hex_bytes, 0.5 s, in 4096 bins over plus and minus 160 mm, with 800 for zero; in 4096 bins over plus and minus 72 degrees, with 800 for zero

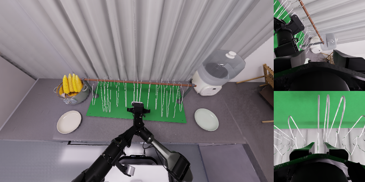R 14 673 299, 6 52 85, -100 -1 8, 21. L -30 437 68, 59 25 77, 36 -93 3, 60. Camera 865, 0 85 53, 100 0 0

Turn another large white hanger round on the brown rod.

8B97F7930800800800C0F8008008008008008004C3
